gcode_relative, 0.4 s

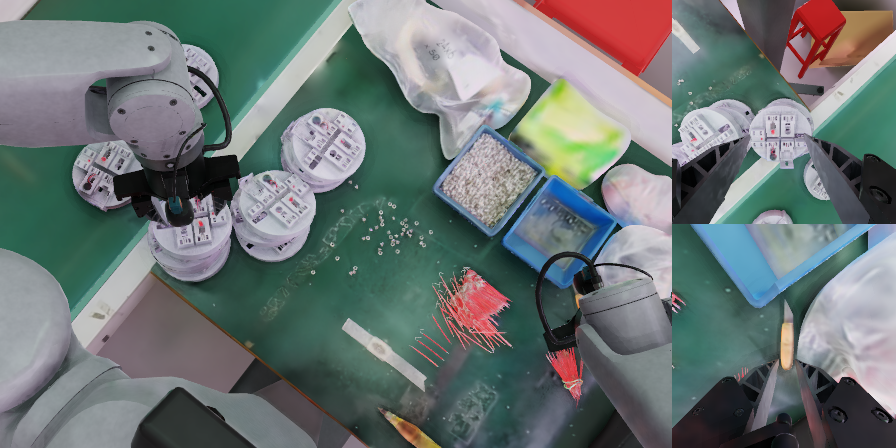R 399 -257 17, 19 -13 -97, 80 -55 23, 18. L 178 254 126, -25 -17 -96, -77 64 9, 60. Camera 149 -3 965, 15 12 -98, 61 -79 0

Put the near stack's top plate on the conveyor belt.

T1 G91 G1 X-1.2 Y0.6 Z-2.0 A0.0 B0.0 C0.0 S17.6
T2 G91 G1 X0.0 Y0.0 Z0.0 A0.0 B0.0 C0.0 S59.9
